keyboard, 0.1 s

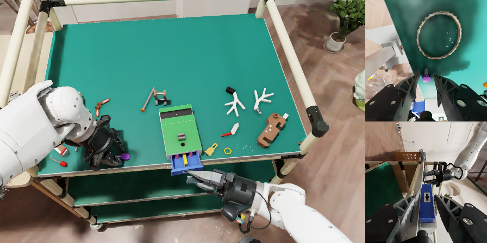R 27 726 262, -95 -1 32, 1 -100 0, 40. L -163 725 323, 39 92 -1, 5 -1 100, 31. Camera 746, 1 86 51, 100 -1 0

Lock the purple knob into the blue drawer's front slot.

L> d1 f2 x4
